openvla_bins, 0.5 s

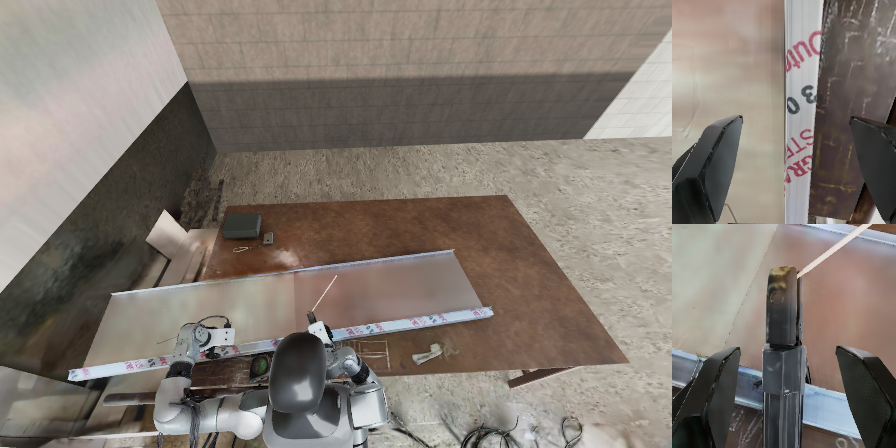R -70 374 899, -32 -24 92, 92 -32 23, 52. L -405 425 884, 13 59 80, 13 79 -60, 61. Camera 1052, 0 -66 -75

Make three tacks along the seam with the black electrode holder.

done
